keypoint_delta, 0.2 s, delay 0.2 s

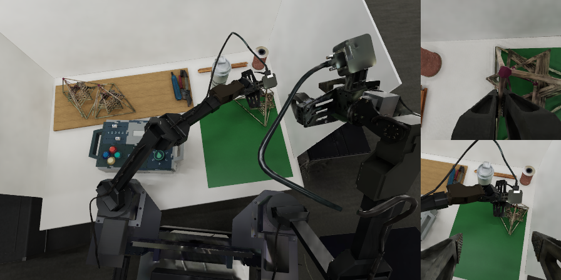R 212 425 244, -24 70 67, 94 0 34, 68. L 214 854 503, 55 74 39, 22 32 -92, 2. Camera 995, 1 95 31, 100 -1 0

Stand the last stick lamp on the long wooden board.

R500500500 L485428487500496506502499497
